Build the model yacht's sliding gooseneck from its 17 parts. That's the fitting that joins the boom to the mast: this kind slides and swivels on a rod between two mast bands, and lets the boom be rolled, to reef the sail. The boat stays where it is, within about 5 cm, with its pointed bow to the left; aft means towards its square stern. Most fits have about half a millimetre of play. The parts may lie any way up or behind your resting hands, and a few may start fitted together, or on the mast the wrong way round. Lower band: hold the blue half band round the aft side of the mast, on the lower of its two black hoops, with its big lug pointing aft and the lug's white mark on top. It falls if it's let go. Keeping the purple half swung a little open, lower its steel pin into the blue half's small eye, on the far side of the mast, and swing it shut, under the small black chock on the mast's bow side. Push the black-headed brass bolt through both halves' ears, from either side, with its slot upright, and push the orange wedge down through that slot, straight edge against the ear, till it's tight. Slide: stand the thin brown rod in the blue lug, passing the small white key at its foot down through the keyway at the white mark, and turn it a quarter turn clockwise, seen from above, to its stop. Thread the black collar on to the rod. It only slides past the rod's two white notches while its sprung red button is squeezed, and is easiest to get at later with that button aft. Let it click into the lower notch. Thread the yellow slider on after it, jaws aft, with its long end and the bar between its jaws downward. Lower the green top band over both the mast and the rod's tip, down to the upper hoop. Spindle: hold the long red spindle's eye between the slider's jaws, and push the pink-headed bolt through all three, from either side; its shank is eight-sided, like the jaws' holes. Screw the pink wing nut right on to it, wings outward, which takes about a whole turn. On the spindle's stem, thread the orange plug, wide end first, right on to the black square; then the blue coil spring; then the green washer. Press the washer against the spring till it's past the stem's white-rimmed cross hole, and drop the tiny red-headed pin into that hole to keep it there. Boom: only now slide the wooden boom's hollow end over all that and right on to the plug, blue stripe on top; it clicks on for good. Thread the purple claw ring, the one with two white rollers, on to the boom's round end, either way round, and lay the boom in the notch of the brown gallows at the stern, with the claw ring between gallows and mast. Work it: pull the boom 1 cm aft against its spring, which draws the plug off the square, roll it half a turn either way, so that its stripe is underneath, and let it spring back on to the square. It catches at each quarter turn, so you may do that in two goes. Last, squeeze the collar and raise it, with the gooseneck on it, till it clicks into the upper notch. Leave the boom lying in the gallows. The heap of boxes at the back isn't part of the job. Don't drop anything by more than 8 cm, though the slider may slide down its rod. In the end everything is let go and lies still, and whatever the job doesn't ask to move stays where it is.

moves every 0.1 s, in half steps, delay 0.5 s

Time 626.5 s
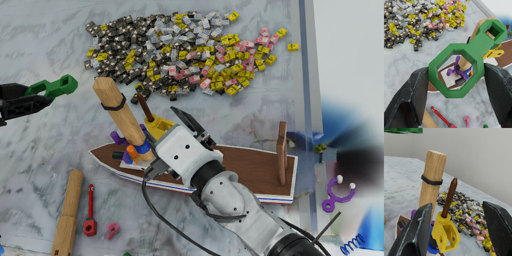C554 R462617339441492580580478556047e516610265 L420604349557559557575492434049e375581283

R495484509499498512500 L528504517499510510490
R495486507499498512500 L526500517501508508490
R497486506499498510500 L520496516502506504490
R497486506501498508500 L516492514502504502490
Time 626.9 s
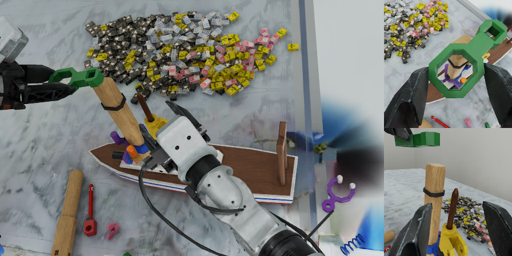C554 R460614340441487580581490558047e514611266 L431602350562564546562496421049e381580294

R495488507 L514488514504502502490
R496490504500498504500 L514486514504502500490
R496490504 L512486513504502500490
R496490504500498504500 L510484513
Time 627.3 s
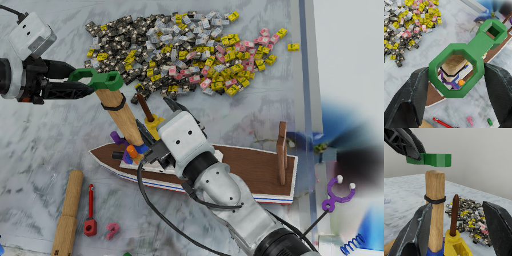C554 R460612341441485580581496559047e513612267 L437605352561570539555499416049e386580299

R496490504 L510482513504502500490
R495490505501498506500 L512482513
R496490504 L507482511
R498492504 L505482511
